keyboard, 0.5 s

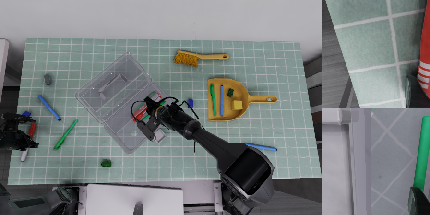R 18 833 162, -24 94 25, -64 -35 69, 20. L -455 856 44, 0 100 0, 98 0 -19, 15. Camera 868, 6 98 21, 100 -6 0

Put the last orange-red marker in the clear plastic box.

R> d10 r39 s12 e1 x1 L> d5 r30 w1 x15
